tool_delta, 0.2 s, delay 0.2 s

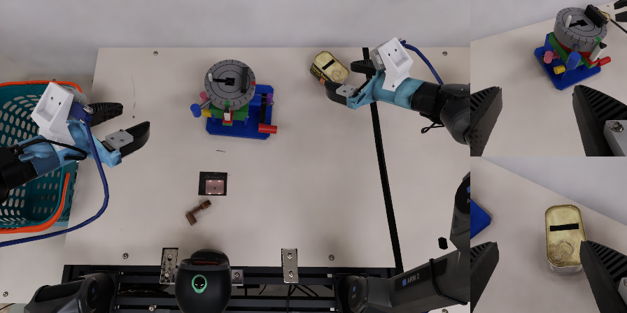R 254 590 379, -53 58 62, 79 8 60, 81. L -209 492 224, 57 55 61, 80 -18 -58, 68. Camera 685, -1 96 29, 100 1 0

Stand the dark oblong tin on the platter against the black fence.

R499522520497498492501 L490501483502511498501
